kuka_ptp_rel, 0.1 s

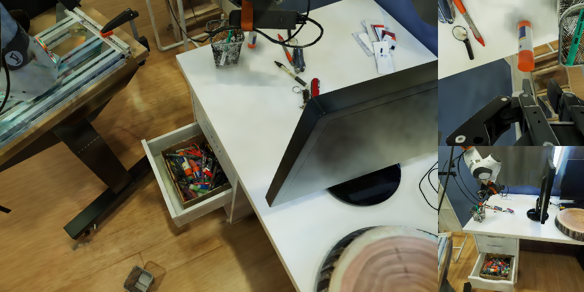R joints 8 33 44 -123 24 153 -103, 519 -311 172, 46 33 -83, -61 79 -3, 25. Camera -42 -685 662, 34 31 -89, 66 -75 0

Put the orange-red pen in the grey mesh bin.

PTP_REL {A1 4.41, A2 4.17, A3 -3.27, A4 7.96, A5 -4.13, A6 -3.88, A7 1.11}
GRIP(24.3)
